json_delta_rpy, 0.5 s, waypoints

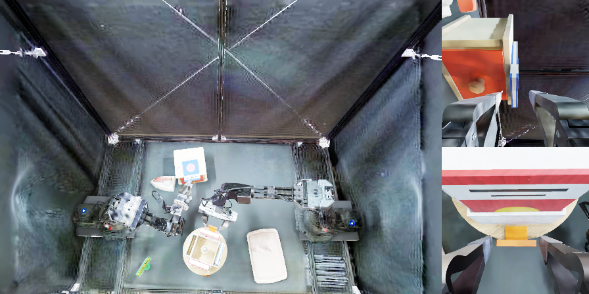R -62 21 185, -47 19 -86, 33 94 3, 51. L 138 138 119, 97 -23 -1, 1 0 100, 35. Camera -224 9 1256, 44 -1 -90, 1 -100 2

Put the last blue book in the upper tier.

{"right": {"grip": 0.86}, "left": {"position": {"x": 25.4, "y": -5.2, "z": 0.7}, "rotation": {"roll": -0.1, "pitch": 0.2, "yaw": 0.2}, "grip": 0.60}}
